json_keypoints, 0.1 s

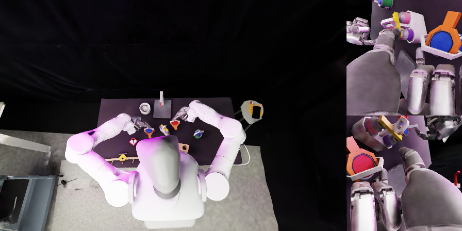R 453 -55 133, -50 73 -46, -47 22 85, 43, tips -45 -71 196, -42 -127 200, -24 -81 96, -2 -80 90, 17 -88 80. L 393 140 132, -38 -80 -46, 43 29 -86, 42, tips -46 71 188, -45 128 194, -24 86 93, -4 87 86, 15 92 76. Camera 41 -14 1267, 36 -2 -93, -3 -100 2
{"right": {"points": [513.1, -142.0, 188.7, 467.3, -61.6, 106.0, 437.8, -47.7, 159.8], "thumb": [-45.3, -70.9, 195.6], "index": [-41.8, -127.0, 200.3], "middle": [-23.6, -80.9, 96.2], "ring": [-1.9, -80.3, 89.6], "little": [17.0, -87.6, 80.4]}, "left": {"points": [438.1, 236.7, 187.5, 405.9, 149.4, 105.6, 379.3, 131.3, 159.0], "thumb": [-45.7, 71.0, 188.3], "index": [-44.5, 128.3, 194.0], "middle": [-24.1, 86.5, 93.2], "ring": [-4.5, 86.7, 86.0], "little": [14.6, 91.8, 75.9]}}

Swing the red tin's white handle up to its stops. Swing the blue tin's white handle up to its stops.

{"right": {"points": [504.5, -144.8, 191.6, 459.6, -64.8, 107.5, 429.0, -50.0, 163.5], "thumb": [-45.4, -71.0, 195.6], "index": [-41.7, -126.7, 200.3], "ring": [-1.9, -80.4, 89.5], "little": [17.0, -87.7, 80.3]}, "left": {"points": [429.7, 238.2, 190.4, 398.4, 151.3, 107.1, 370.5, 132.3, 163.2], "index": [-44.5, 128.1, 194.0], "ring": [-4.4, 86.6, 86.1]}}
